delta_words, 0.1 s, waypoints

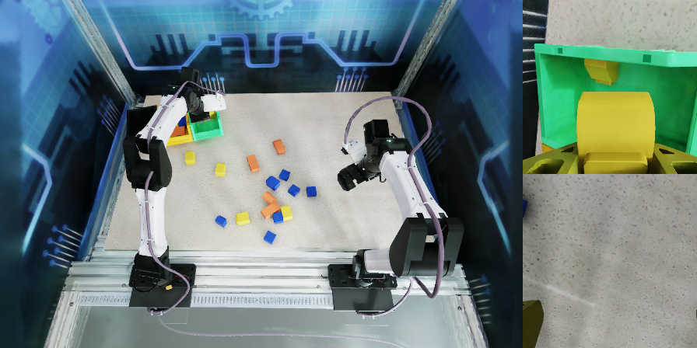R 281 795 437, -1 97 25, 88 -11 46, 88. L -239 810 730, 6 85 52, 24 49 -84, 31. Camera 943, -2 87 49, 100 3 0

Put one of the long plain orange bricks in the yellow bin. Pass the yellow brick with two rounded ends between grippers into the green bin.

R right 7 up 2 near 2 cw 1 tipright 1 open 1 L right 2 down 5 near 1 tipaway 0 close 17
